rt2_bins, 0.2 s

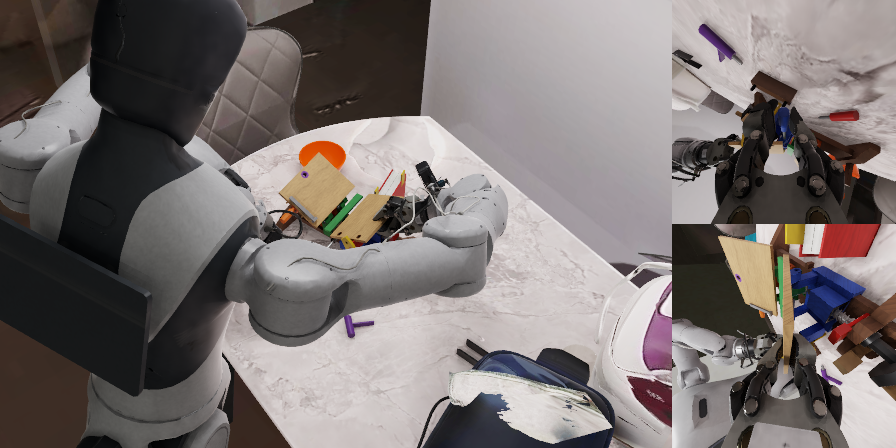R 491 -131 137, -5 84 -53, 5 -53 -84, 7. L 357 -36 59, 31 -53 -79, 19 85 -49, 14. Camera -613 -669 1398, 60 35 -72, 50 -87 0

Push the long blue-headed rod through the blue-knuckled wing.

0 128 128 128 128 128 128 255 130 128 129 128 128 128 255
